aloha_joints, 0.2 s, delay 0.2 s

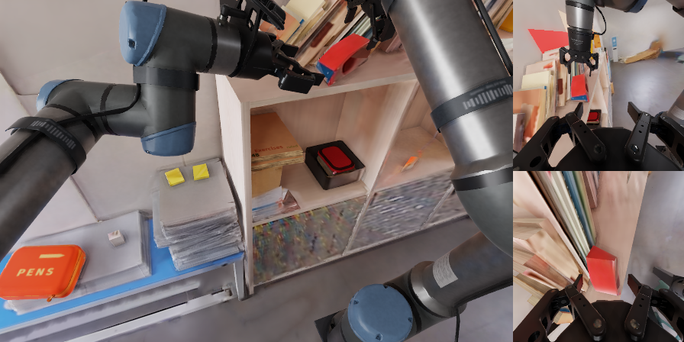R joints -86 -82 -63 -102 82 82, 471 -446 761, 40 -11 -91, -91 -17 -38, 87. L joints -118 -85 -91 -33 44 34, 341 -248 768, 18 -92 -34, -97 -12 -20, 87. Camera -116 11 993, 68 -23 -70, -32 -95 0
[-2.067, -1.482, -1.584, -0.583, 0.763, 0.585, 0.99, -1.508, -1.439, -1.093, -1.772, 1.437, 1.439, 1.00]

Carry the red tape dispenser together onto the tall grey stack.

[-2.087, -1.506, -1.536, -0.610, 0.752, 0.601, 1.00, -1.511, -1.440, -1.101, -1.763, 1.440, 1.437, 1.00]
